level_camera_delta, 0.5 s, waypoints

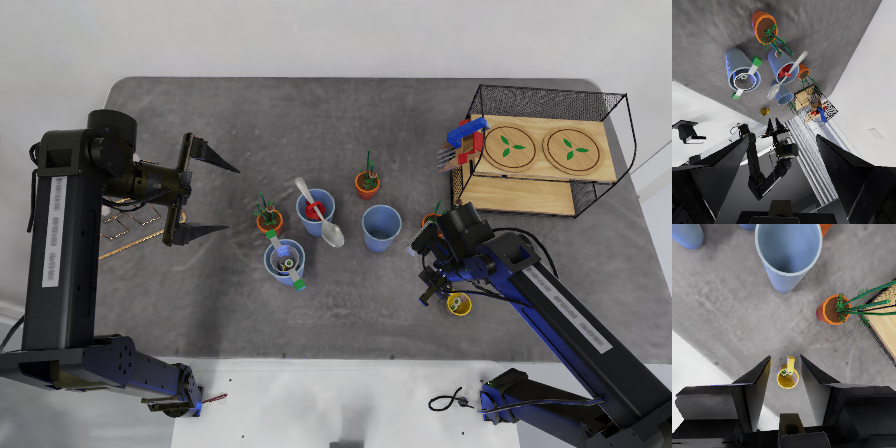R 194 760 240, -13 97 21, 71 -6 70, 36. L -183 580 308, 75 64 13, 22 -44 87, 90. Camera 887, -1 91 41, 100 1 0

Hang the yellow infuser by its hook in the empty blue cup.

R542539479496508505501 L500500500500500500501
